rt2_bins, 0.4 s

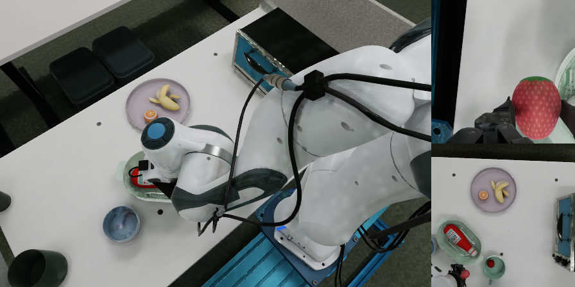R 242 192 157, -7 -9 -99, 98 15 -8, 44. Camera 7 318 1008, 35 -29 -89, -64 -77 0

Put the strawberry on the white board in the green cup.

0 133 83 121 120 124 82 242
